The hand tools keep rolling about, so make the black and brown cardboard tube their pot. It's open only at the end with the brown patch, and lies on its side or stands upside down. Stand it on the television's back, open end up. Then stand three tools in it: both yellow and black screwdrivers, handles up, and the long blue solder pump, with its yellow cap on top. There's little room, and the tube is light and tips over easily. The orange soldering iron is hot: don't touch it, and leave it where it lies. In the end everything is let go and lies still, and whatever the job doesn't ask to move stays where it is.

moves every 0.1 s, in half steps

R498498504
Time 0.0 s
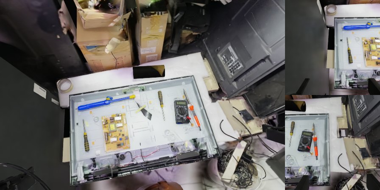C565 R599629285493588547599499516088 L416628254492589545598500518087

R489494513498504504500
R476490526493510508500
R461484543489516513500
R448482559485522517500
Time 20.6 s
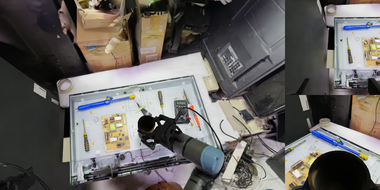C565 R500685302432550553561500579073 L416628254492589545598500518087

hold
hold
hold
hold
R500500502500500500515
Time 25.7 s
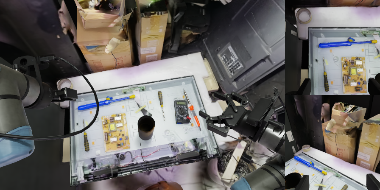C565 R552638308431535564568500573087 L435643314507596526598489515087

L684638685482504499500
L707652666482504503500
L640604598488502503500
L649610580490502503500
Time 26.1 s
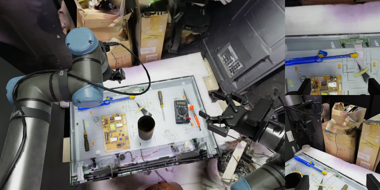C565 R552638308431535564568500573087 L466666340506599516599492514087

L672626572490502503500
L654612562492504503500
L646610540492502505500
L652616528493502508500
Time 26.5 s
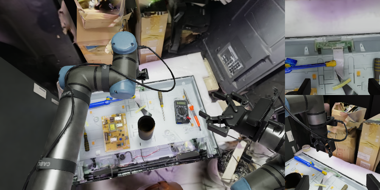C565 R552638308431535564568500573087 L493686350504599511599495512087

L701650527491502507500
L664628511495504508500
L620596502496502506500
L574560497
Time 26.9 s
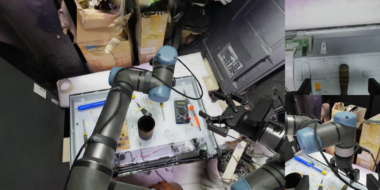C565 R552638308431535564568500573087 L522708352499600507599500511087

L532526498
L508508499
L502504500
hold
hold
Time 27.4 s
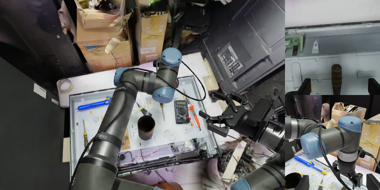C565 R552638308431535564568500573087 L524710352499600507599500511087

hold
hold
hold
L498508502500500500460
L498516502500500500460
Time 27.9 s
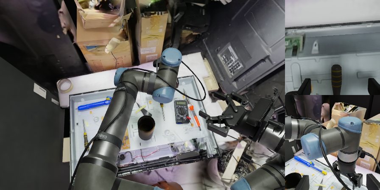C565 R552638308431535564568500573087 L524710352499600507599500511079

L498520502500500500460
L498520500500500500470
L498518502500500500485
L498518502500500500495
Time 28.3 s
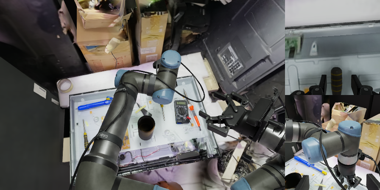C565 R552638308431535564568500573087 L524714352499600507599500511041

L496514502
L496512500
L496512500
L498512500
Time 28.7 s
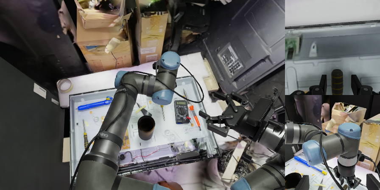C565 R552638308431535564568500573087 L524716353499600507599500511041

L498512500
L498510500
L498510500
L498508502
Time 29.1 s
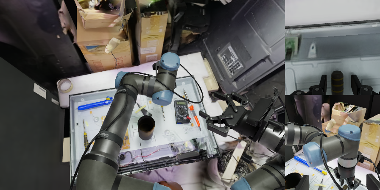C565 R552638308431535564568500573087 L524717353499600507599500511041

L498508502
L498508500
L498506500
L496506500
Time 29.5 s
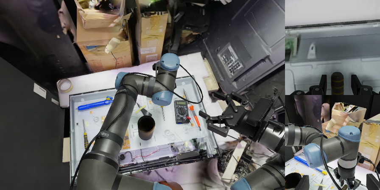C565 R552638308431535564568500573087 L524718353499600507599500511041

L496506500
L498508500
L498508500
L498508500
